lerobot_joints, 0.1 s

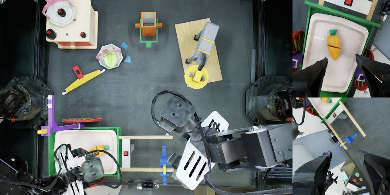R joints 11 -4 -18 6 84 55, -108 -65 358, -19 42 -89, 70 -58 -42, 46. L joints -41 -9 21 16 68 -66, -182 184 184, 6 -30 -95, -94 -34 5, 50. Camera -3 0 852, 3 1 -100, 0 -100 -1
{"right_j1.pos": 10.6, "right_j2.pos": -4.2, "right_j3.pos": -17.7, "right_j4.pos": 6.2, "right_j5.pos": 83.6, "right_j6.pos": 54.6, "right_grip.pos": 78, "left_j1.pos": -41.3, "left_j2.pos": -9.2, "left_j3.pos": 20.8, "left_j4.pos": 15.8, "left_j5.pos": 68.5, "left_j6.pos": -66.4, "left_grip.pos": 84}

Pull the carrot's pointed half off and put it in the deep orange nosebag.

{"right_j1.pos": 9.6, "right_j2.pos": -3.9, "right_j3.pos": -17.8, "right_j4.pos": 6.5, "right_j5.pos": 83.1, "right_j6.pos": 55.2, "right_grip.pos": 79, "left_j1.pos": -47.1, "left_j2.pos": -12.8, "left_j3.pos": 28.6, "left_j4.pos": 22.8, "left_j5.pos": 64.4, "left_j6.pos": -77.7, "left_grip.pos": 85}
